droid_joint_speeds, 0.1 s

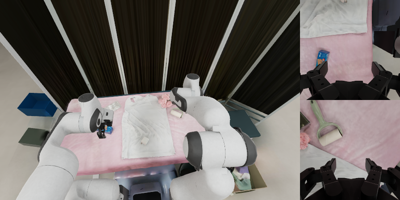R joints 3 -1 -8 -128 0 127 8, 521 -295 244, 0 -1 -100, -85 -53 0, 58. L joints 0 -40 0 -153 0 112 44, 332 250 311, -2 0 -100, -100 -1 2, 85. Camera -75 -44 1124, 62 0 -79, -3 -100 -3

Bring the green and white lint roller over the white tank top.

[-0.08, 0.66, 0.01, 0.65, 0.12, -0.01, -0.68, 0.32, 0.00, 0.00, 0.00, 0.00, 0.00, 0.00, 0.00, 0.00]
